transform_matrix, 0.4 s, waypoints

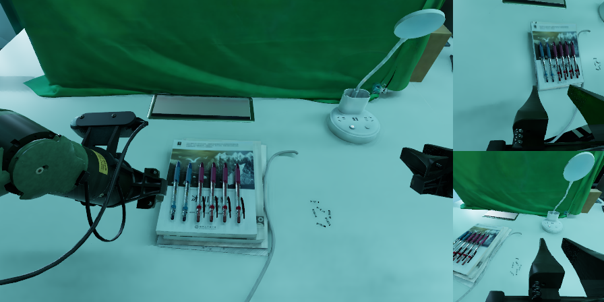R 315 -267 198, 91 21 -36, 22 -97 0, 35. L 257 181 142, 43 -20 -88, -11 -98 16, 59. Camera 5 53 518, 68 -2 -73, 2 -100 4
right matrix: 0.347 0.225 0.910 0.315 0.077 -0.974 0.211 -0.267 0.935 -0.003 -0.355 0.198; gripper: 0.035
left matrix: 0.897 -0.114 0.427 0.257 -0.032 -0.980 -0.195 0.181 0.441 0.161 -0.883 0.142; gripper: 0.059

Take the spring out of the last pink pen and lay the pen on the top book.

done
